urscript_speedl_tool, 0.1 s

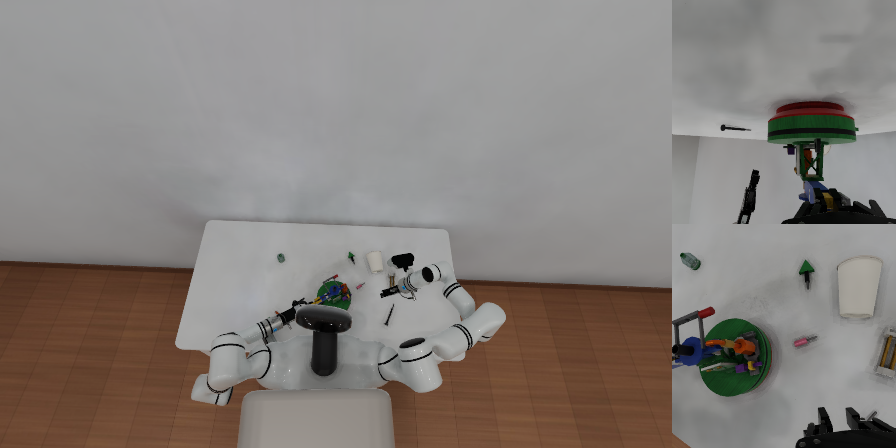R 215 1344 462, -36 93 9, 88 30 37, 23. L -80 1353 419, 83 24 50, -52 2 85, 10. Camera 1473, 1 86 50, 100 -1 0

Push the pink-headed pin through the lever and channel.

speedl(in_tool([0.046, -0.025, 0.061, -0.12, -0.05, 0.73]), a=5) # right
rq_move(155) # right
speedl(in_tool([0.000, 0.000, 0.000, 0.00, 0.00, 0.00]), a=5) # left
rq_move(255) # left
